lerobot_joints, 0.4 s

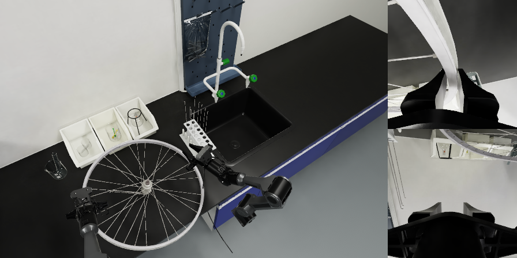R joints 18 69 -21 0 -41 -1, 331 -206 230, 96 29 2, -29 96 -3, 41. L joints -5 87 -58 15 35 -6, 377 304 133, 61 7 -79, 13 97 19, 14. Camera -236 142 1235, 51 -34 -79, -56 -83 0
{"right_j1.pos": 17.7, "right_j2.pos": 68.9, "right_j3.pos": -20.9, "right_j4.pos": 0.4, "right_j5.pos": -41.4, "right_j6.pos": -1.4, "right_grip.pos": 48, "left_j1.pos": -5.2, "left_j2.pos": 87.2, "left_j3.pos": -57.9, "left_j4.pos": 15.2, "left_j5.pos": 35.5, "left_j6.pos": -6.1, "left_grip.pos": 17}

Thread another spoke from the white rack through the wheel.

{"right_j1.pos": 6.6, "right_j2.pos": 71.1, "right_j3.pos": -20.3, "right_j4.pos": -0.3, "right_j5.pos": -42.6, "right_j6.pos": -0.8, "right_grip.pos": 49, "left_j1.pos": -5.2, "left_j2.pos": 87.2, "left_j3.pos": -57.9, "left_j4.pos": 15.2, "left_j5.pos": 35.5, "left_j6.pos": -6.1, "left_grip.pos": 11}
